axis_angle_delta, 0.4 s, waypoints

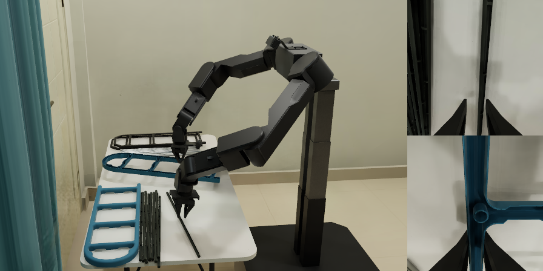R 464 -239 50, 0 0 -100, 29 96 0, 16. L 488 272 46, 14 3 -99, -97 -20 -14, 23. Camera 560 1785 917, -10 -93 -34, -99 10 0

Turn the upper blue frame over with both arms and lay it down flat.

right position: 0.1 0.1 -1.8; rotation: 0.69 0.48 0.54 0.8; gripper: 0.0
left position: 0.5 0.2 -1.4; rotation: 0.03 -0.22 -0.98 1.7; gripper: 2.8
